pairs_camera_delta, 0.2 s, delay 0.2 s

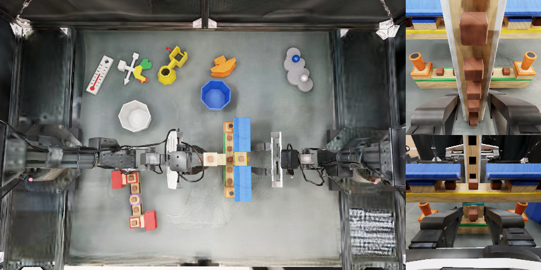R 113 68 780, -98 2 20, 0 -100 10, 31. L 6 70 783, 86 5 51, 0 100 -9, 31. Camera 864, 1 -10 -100

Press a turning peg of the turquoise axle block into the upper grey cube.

R: position x=+7 y=+7 z=+8 rotation rx=+0.2 ry=-1.4 rz=+0.0 grip=-13 | L: position x=+0 y=+0 z=+0 rotation rx=+0.0 ry=-0.1 rz=-0.1 grip=-13
